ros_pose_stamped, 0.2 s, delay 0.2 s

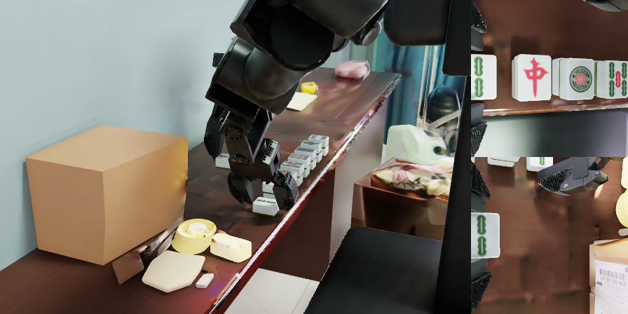R 320 100 66, 0 48 -88, 100 1 0, 45. L 202 184 18, 0 -48 -88, -100 -1 0, 55. Camera -135 1104 478, 38 -86 -35, -92 -40 0
right_pose: {position: {x: 0.3201, y: 0.1004, z: 0.0658}, orientation: {x: -0.682, y: -0.689, z: -0.173, w: 0.175}}
right_gripper: {position: 0.0450}
left_pose: {position: {x: 0.2016, y: 0.1840, z: 0.0180}, orientation: {x: 0.688, y: -0.682, z: 0.175, w: 0.174}}
left_gripper: {position: 0.0551}

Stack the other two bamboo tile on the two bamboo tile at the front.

right_pose: {position: {x: 0.2628, y: 0.1382, z: 0.0730}, orientation: {x: -0.682, y: -0.689, z: -0.173, w: 0.175}}
right_gripper: {position: 0.0328}
left_pose: {position: {x: 0.1996, y: 0.2021, z: 0.0483}, orientation: {x: 0.686, y: -0.685, z: 0.173, w: 0.175}}
left_gripper: {position: 0.0824}
